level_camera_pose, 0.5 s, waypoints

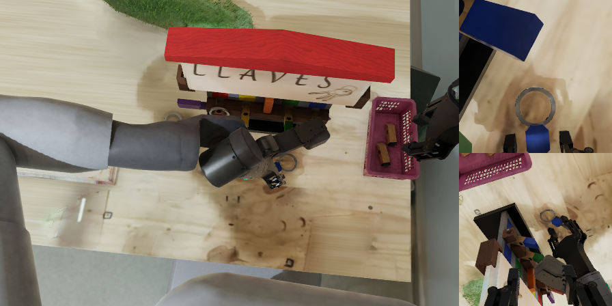R 260 554 183, -21 97 10, -44 0 -90, 40. L 90 818 201, 36 92 17, 42 0 -91, 40. Camera 841, 0 96 27, 100 0 0
R565638296479597510456500410040 L523704300536592517542500409040

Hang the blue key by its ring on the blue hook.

L522707300536592517543500410011
